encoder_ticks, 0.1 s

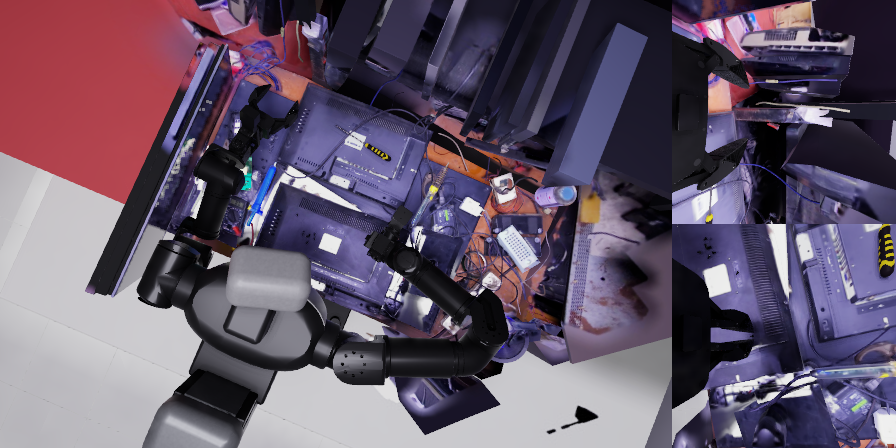R joints -92 -69 125 -133 -148 6 -63, 261 -223 90, 0 0 -100, -21 -98 0, 13. L joints -1 9 2 -119 10 44 -5, 590 226 210, 94 -14 -30, -15 -99 1, 92. Camera 222 -96 1462, 4 1 -100, 39 -92 0
996,1263,3471,533,365,2117,1336,13,2035,2153,2070,690,2160,2543,1994,92

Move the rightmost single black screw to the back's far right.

970,1242,3458,510,340,2132,1312,13,2035,2153,2070,690,2160,2543,1994,92
